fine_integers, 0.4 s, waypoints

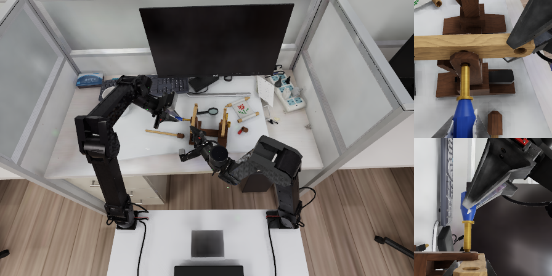R 315 55 107, 83 55 4, -5 1 100, 22. L 370 121 105, -9 -76 -65, -99 12 -1, 18. Camera -140 -10 833, 50 1 -87, 0 -100 -1
31494,5474,10710,8192,15919,16259,2196,36979,12128,10498,15832,-17963,7388,1764

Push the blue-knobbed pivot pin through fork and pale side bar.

31516,5448,9757,8206,15873,16280,924,37007,11779,10537,15807,-18068,7495,400
